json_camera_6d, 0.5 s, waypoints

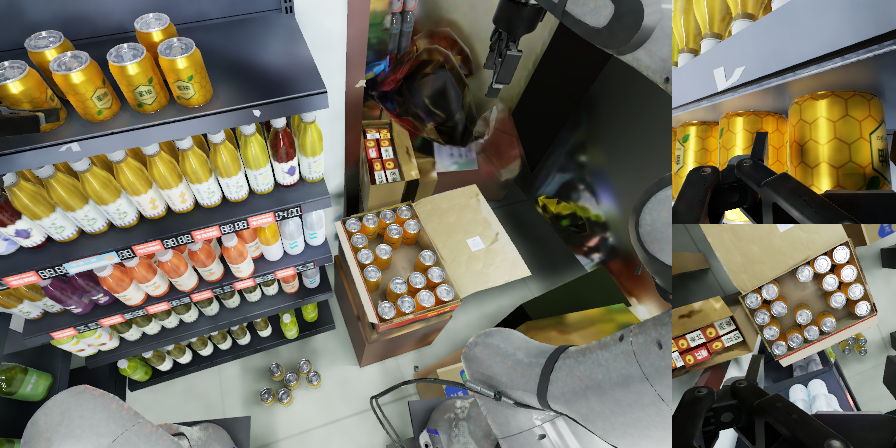R 309 -283 722, 0 55 83, -19 82 -54, 89. L -478 -189 576, 36 -37 86, -91 -36 22, 89. Camera 410, 0 -55 -84
{"right": {"position": [0.309, -0.283, 0.722], "rotation": [0.983, 0.157, -0.099, -0.186, 0.818, -0.544], "gripper": 0.089}, "left": {"position": [-0.478, -0.189, 0.576], "rotation": [-0.226, 0.854, 0.468, -0.907, -0.360, 0.219], "gripper": 0.089}}

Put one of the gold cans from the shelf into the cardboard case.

{"right": {"position": [0.309, -0.283, 0.722], "rotation": [0.982, 0.159, -0.099, -0.188, 0.818, -0.543], "gripper": 0.089}, "left": {"position": [-0.480, -0.193, 0.579], "rotation": [-0.197, 0.859, 0.472, -0.921, -0.328, 0.212], "gripper": 0.049}}
